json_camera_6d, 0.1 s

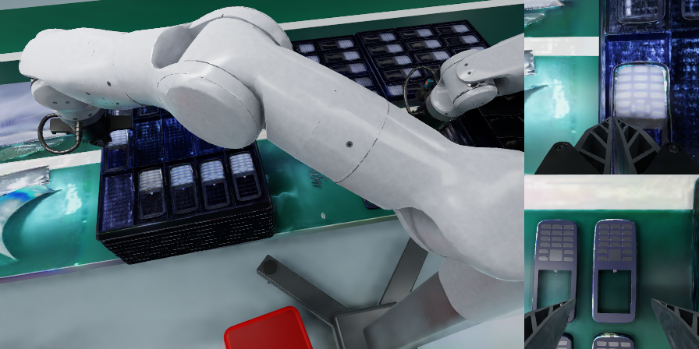R 394 -103 913, -4 33 94, 99 -14 9, 65. L -338 -58 734, -20 35 91, 97 -8 24, 2. Camera 762, -1 -56 -83
{"right": {"position": [0.394, -0.103, 0.913], "rotation": [-0.166, -0.933, 0.320, 0.986, -0.145, 0.088], "gripper": 0.065}, "left": {"position": [-0.338, -0.058, 0.734], "rotation": [-0.157, -0.932, 0.326, 0.967, -0.078, 0.243], "gripper": 0.002}}

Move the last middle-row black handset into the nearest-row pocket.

{"right": {"position": [0.394, -0.103, 0.913], "rotation": [-0.166, -0.933, 0.320, 0.986, -0.145, 0.088], "gripper": 0.066}, "left": {"position": [-0.330, -0.031, 0.715], "rotation": [-0.163, -0.933, 0.320, 0.967, -0.087, 0.239], "gripper": 0.000}}
